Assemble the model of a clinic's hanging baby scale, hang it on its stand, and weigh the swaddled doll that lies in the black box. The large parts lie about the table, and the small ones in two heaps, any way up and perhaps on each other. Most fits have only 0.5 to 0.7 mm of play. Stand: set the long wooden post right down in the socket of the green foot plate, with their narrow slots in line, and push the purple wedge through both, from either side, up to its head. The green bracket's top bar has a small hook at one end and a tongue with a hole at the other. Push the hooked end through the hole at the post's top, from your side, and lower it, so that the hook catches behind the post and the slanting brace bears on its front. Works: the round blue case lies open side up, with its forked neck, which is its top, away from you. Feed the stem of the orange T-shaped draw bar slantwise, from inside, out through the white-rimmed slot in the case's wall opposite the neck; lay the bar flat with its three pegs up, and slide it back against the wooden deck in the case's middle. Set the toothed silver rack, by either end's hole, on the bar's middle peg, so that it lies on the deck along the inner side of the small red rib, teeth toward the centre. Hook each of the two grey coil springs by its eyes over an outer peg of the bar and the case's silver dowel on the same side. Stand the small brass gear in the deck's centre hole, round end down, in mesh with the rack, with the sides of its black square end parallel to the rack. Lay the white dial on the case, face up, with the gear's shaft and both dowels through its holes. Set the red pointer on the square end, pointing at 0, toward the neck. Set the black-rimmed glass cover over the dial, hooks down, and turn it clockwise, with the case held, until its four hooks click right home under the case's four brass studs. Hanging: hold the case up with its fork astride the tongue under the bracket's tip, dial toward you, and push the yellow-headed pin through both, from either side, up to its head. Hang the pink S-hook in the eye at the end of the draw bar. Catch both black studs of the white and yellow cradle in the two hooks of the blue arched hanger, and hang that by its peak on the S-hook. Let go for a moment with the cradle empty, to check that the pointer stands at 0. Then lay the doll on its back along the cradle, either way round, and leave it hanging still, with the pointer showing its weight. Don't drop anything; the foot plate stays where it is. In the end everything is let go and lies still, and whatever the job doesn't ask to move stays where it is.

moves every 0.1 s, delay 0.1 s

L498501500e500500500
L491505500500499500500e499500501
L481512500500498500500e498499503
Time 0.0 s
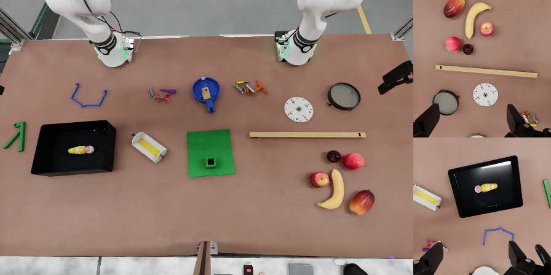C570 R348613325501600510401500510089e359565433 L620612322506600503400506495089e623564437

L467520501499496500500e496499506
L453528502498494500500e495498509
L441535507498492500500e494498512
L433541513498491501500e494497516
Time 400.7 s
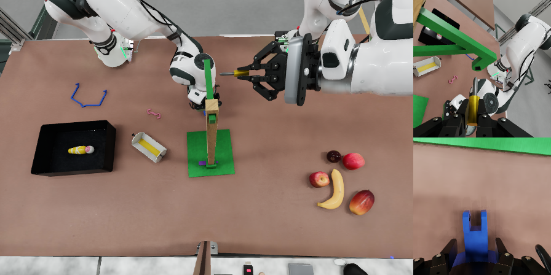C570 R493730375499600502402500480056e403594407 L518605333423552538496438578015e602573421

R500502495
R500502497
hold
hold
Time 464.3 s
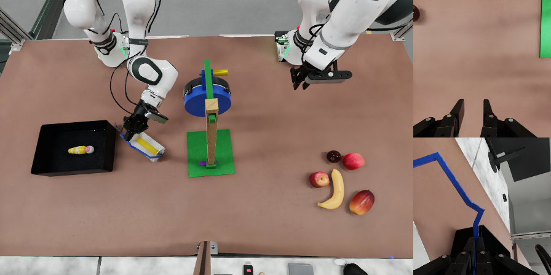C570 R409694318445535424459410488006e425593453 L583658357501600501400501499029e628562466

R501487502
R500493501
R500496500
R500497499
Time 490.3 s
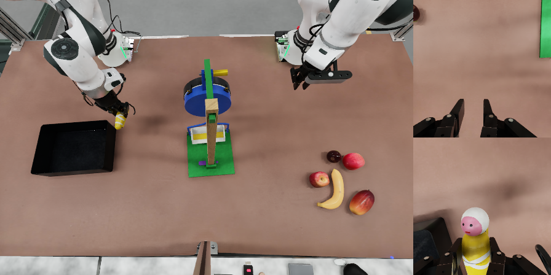C570 R405692346502600492600497491040e336570432 L583658357501600501400501499029e628562466

R573511511482455510490e548491489
R578511506482455511490
R580513499482456513490
R555510491484468512490
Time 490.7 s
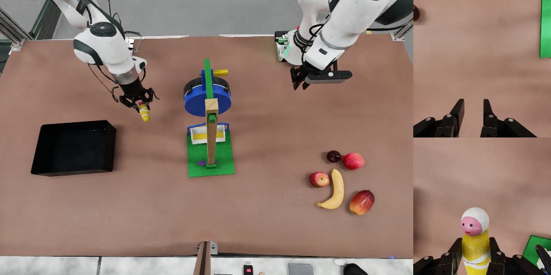C570 R429693353505598480593503536040e344569429 L583658357501600501400501499029e628562466

R541507483485476512490
R536500480485479511490
R545499481485476510490e541505490
R544497484486478509490e523509480
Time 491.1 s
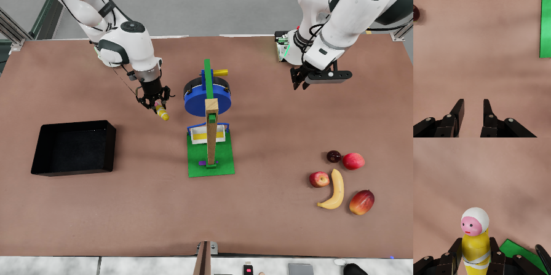C570 R444696353502596471579516559040e363567428 L583658357501600501400501499029e628562466

R560499487485472511490
R570506489486468513490
R582513490486464515490
R585520491487463517490
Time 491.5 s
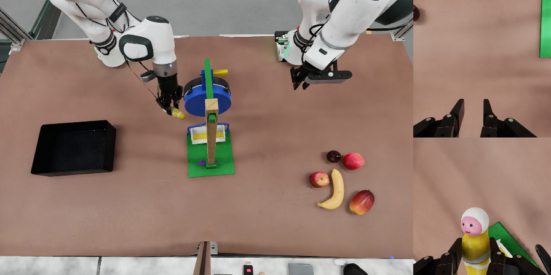C570 R461693349500589455555537575040e371571421 L583658357501600501400501499029e628562466

R583524491487462519490
R572526488488465519490
R562526485489468518490
R545526481491476513490e535535477
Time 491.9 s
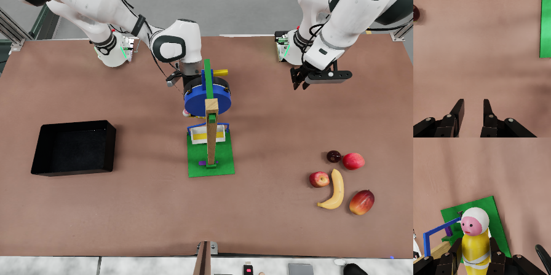C570 R484698349502583445518554582040e381583406 L583658357501600501400501499029e628562466

R533525478492482510490e528529483
R520522477494488506490
R512519478495492503490
R507514483496494501490
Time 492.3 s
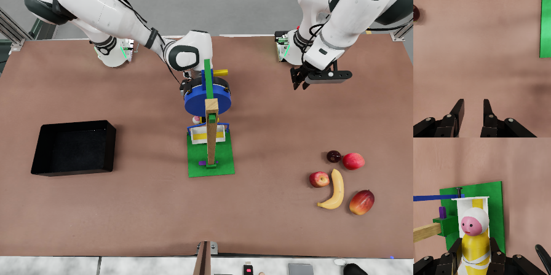C570 R493706344502581441499559581040e389592400 L583658357501600501400501499029e628562466

R505510487497495500490
R505506492497496500490
R506502496497496499490
R506500497497496499490
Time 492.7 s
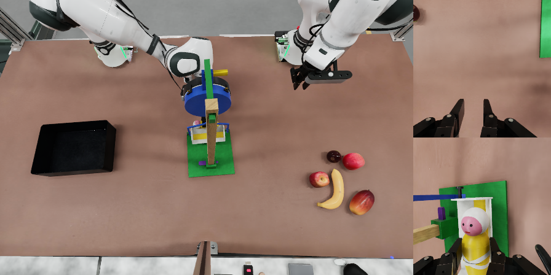C570 R493709341502581441498559581040e390595398 L583658357501600501400501499029e628562466

R506500498497496500490
R506500498497496500490
R505501499497496500490
R504501499497496499490
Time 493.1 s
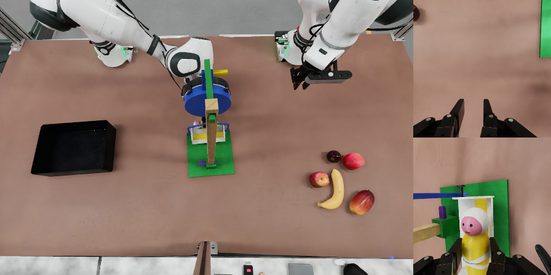C570 R493709340502580440497560580040e390595398 L583658357501600501400501499029e628562466

R503502500498497499490
hold
hold
hold
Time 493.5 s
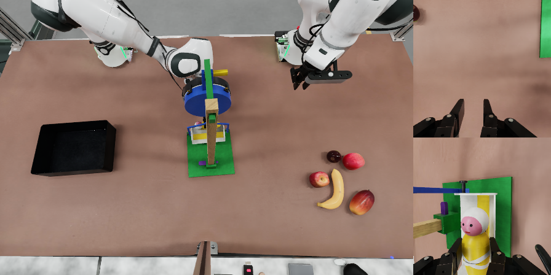C570 R494709340504579438494562579040e391595398 L583658357501600501400501499029e628562466

R499499502
R498499502
R498499501
R498499501
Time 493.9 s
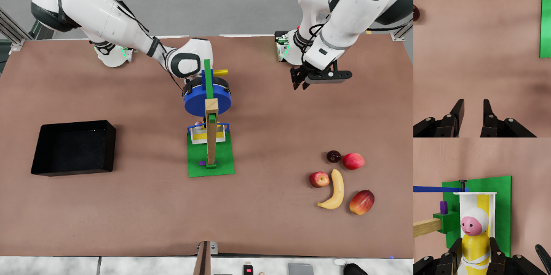C570 R495709340505579439494562579040e391595398 L583658357501600501400501499029e628562466

R498499501
R498499501
R498499501
R498498500
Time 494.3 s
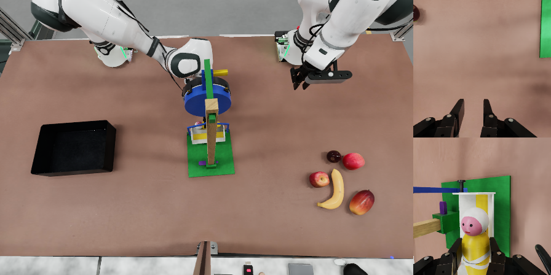C570 R495710340505579439495562579040e391595398 L583658357501600501400501499029e628562466

R498498500
R498498499
R498498499
R498498499
R498498500
R498498500
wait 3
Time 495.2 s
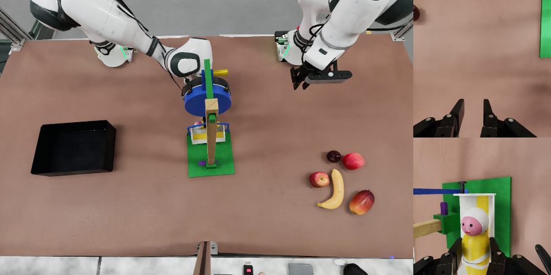C570 R494709340504579438495562578040e391595398 L583658357501600501400501499029e628562466

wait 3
R501503498
R502505496
R503510490501499499490
R504516484501498499490
R505520480501497499490
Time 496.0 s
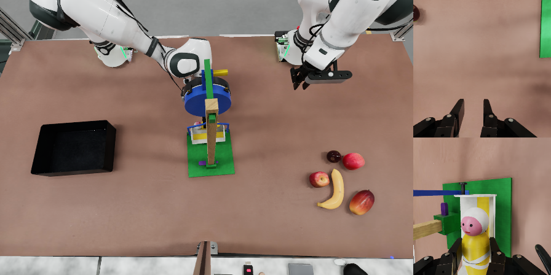C570 R494709339505578438495562578040e390595398 L583658357501600501400501499029e628562466

R507524478502497499490
R510525480502498499490
R511524481
R512523484e512522490
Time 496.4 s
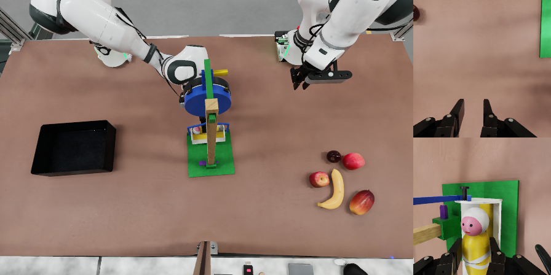C570 R492713335507578438494562578040e390597396 L583658357501600501400501499029e628562466

R512522487e513520492
R512520489
R513518492
R513516494
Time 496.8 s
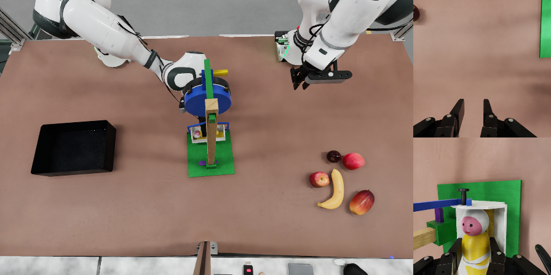C570 R492717332507579439494561579040e391600394 L583658357501600501400501499029e628562466

R512515494
R511513494
R511512494
R511511495
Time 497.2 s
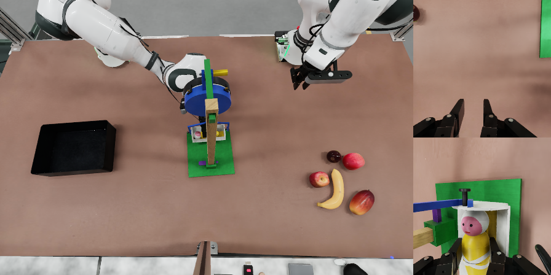C570 R493719331507579439494561579040e392601394 L583658357501600501400501499029e628562466

R511510496
R511510496
R510510496
R509510496
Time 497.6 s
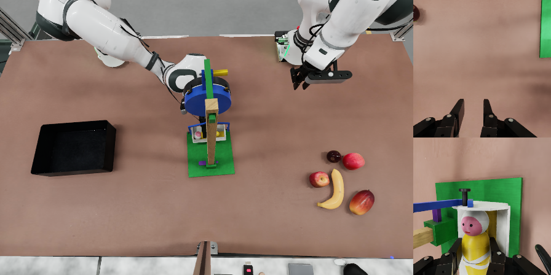C570 R493719331507579439494561579040e392601394 L583658357501600501400501499029e628562466

R507508497
R504505498
R501501498
R498498499
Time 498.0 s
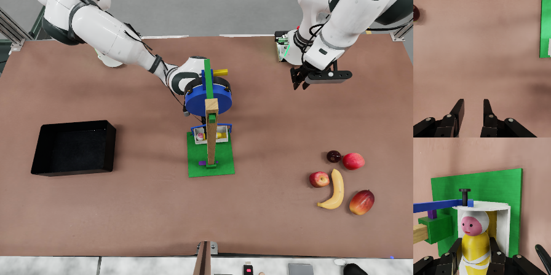C570 R496722330508579440494561579040e394604393 L583658357501600501400501499029e628562466

R497497500
R497497501
R496498501
R496498501
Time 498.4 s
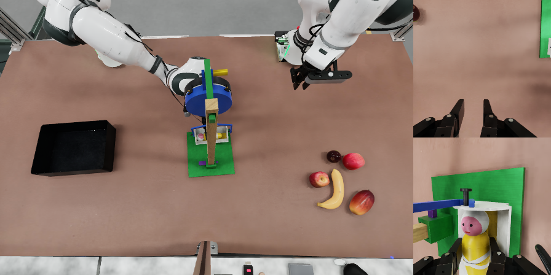C570 R496722330508579439493561579040e394605393 L583658357501600501400501499029e628562466

R497498501
R497498502
R497498502
R498498502
R498498502
R498498502
R498498502
R498499502
R498499502
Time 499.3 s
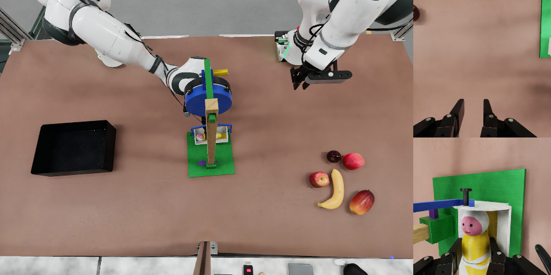C570 R496722330508579439493561579040e394605393 L583658357501600501400501499029e628562466

R498500502
hold
hold
hold
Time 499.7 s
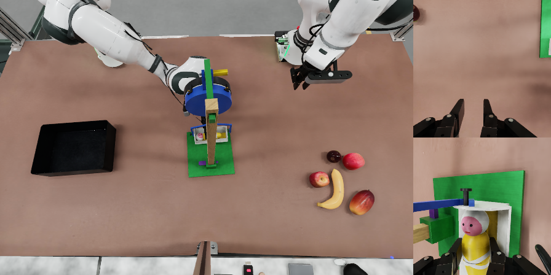C570 R495721330507579439492561578040e394604393 L583658357501600501400501499029e628562466

hold
hold
hold
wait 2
R501500500500500500514
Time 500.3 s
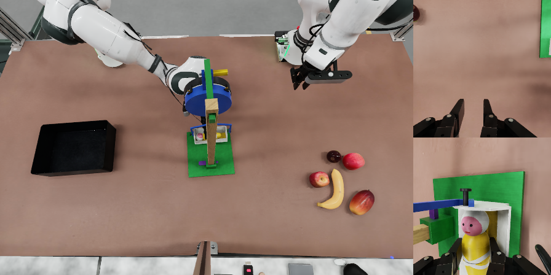C570 R495721330507579439493561579040e394604393 L583658357501600501400501499029e628562466

R501500500500500500510
R501500500500500500510
R500501500500500500506
hold
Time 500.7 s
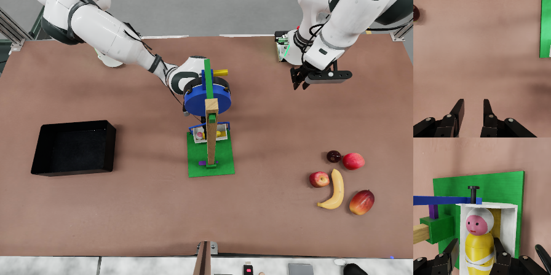C570 R495721330507579439493561579051e394604393 L583658357501600501400501499029e628562466

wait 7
R500500500
hold
R500497502
R500495504
R499487509
R499480515
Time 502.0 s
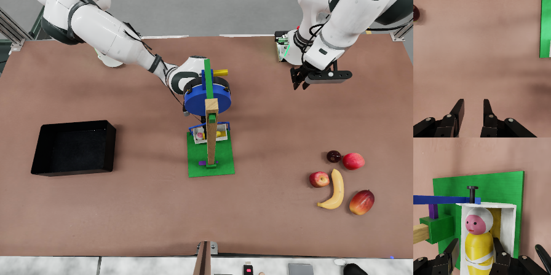C570 R495721331508579439492561579050e394603393 L583658357501600501400501499029e628562466

R497469522
R495462527
R492456531e491458530
R490452532e490455534
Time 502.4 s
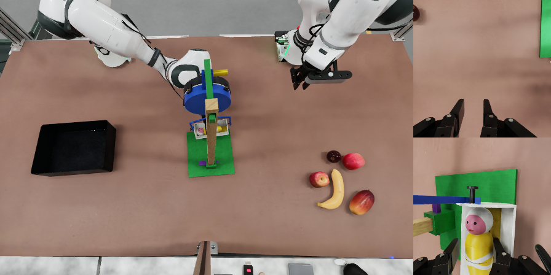C570 R496716336508579440492561579050e393599396 L583658357501600501400501499029e628562466

R489449532
R491447532
R492448532
R491449531
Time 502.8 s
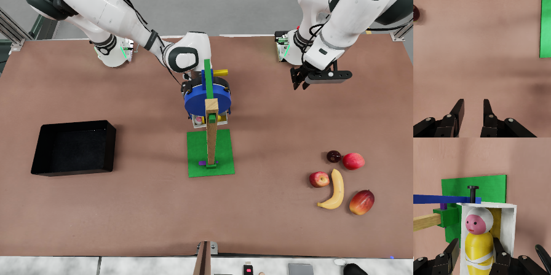C570 R495704346508580440493560579050e391589404 L583658357501600501400501499029e628562466

R491454526
R491459521
R491470516
R493478512
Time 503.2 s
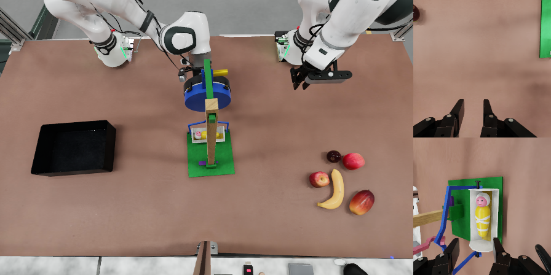C570 R494692354508579439494562579050e387580412 L583658357501600501400501499029e628562466

R495486507
R497491503
R499493501
R500494500
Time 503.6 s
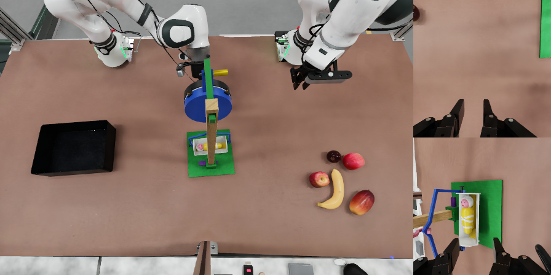C570 R492689356507578438494562578050e386577416 L583658357501600501400501499029e628562466

R501494500
R501493501
R502493501
R502494500
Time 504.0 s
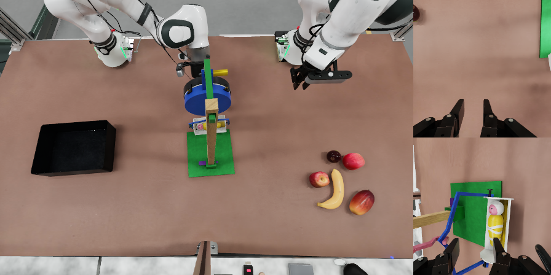C570 R492689356507579439493561579050e386577416 L583658357501600501400501499029e628562466

R502495499
R501498499
hold
hold
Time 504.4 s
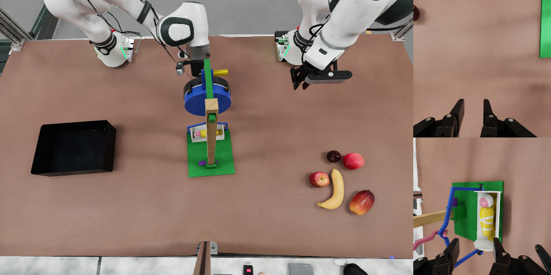C570 R492687356507579439492562578050e386577417 L583658357501600501400501499029e628562466

hold
R502501500
R502501500
R502501500
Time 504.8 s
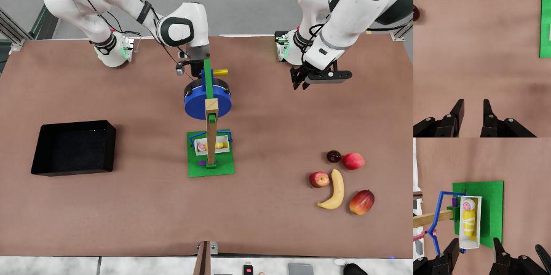C570 R492687356507579439492562578050e385577417 L583658357501600501400501499029e628562466

hold
hold
hold
hold
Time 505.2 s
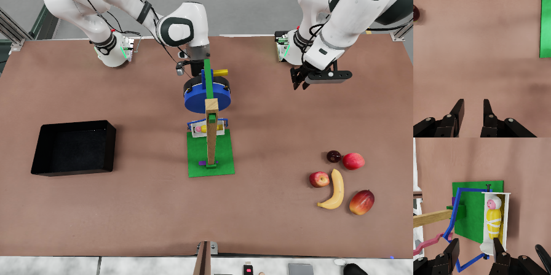C570 R492687356507579439492562578050e385577417 L583658357501600501400501499029e628562466

hold
hold
hold
hold
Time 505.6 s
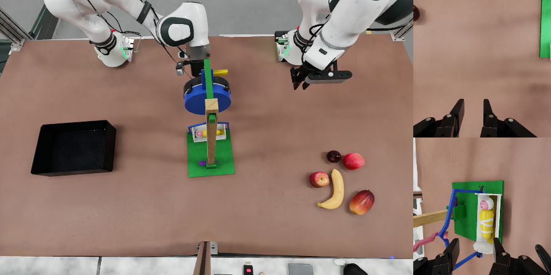C570 R492687356507579439492562578050e385577417 L583658357501600501400501499029e628562466

hold
hold
hold
hold
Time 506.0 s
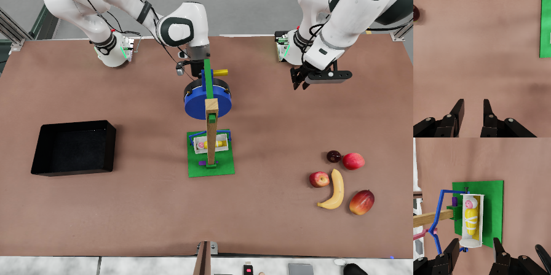C570 R492687356507579439493562578050e385577417 L583658357501600501400501499029e628562466

hold
hold
hold
hold
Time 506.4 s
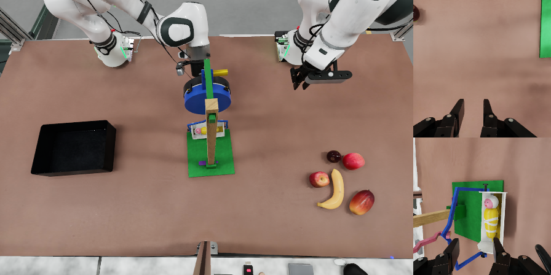C570 R492688356508579439493561579050e386577417 L583658357501600501400501499029e628562466

hold
hold
hold
hold
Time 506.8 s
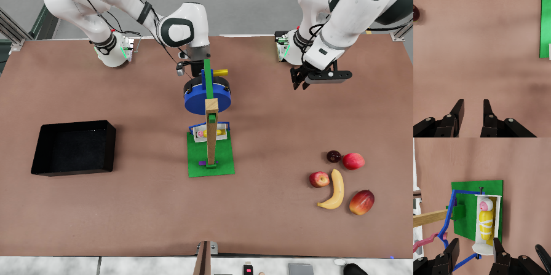C570 R492688356508579439493561579050e386577417 L583658357501600501400501499029e628562466

hold
hold
hold
hold
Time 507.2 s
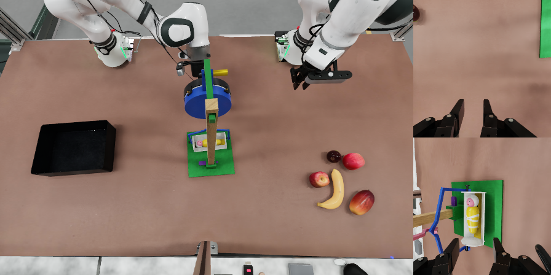C570 R492688356508579439493561579050e386577417 L583658357501600501400501499029e628562466

hold
hold
hold
hold
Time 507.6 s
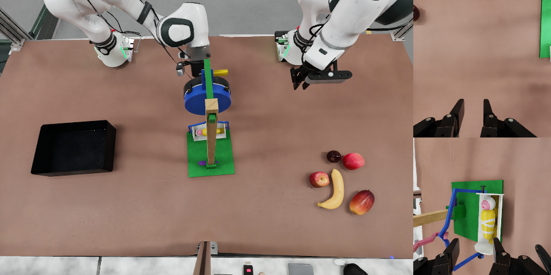C570 R492688356508579439493561579050e386577417 L583658357501600501400501499029e628562466

hold
hold
hold
hold
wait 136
done
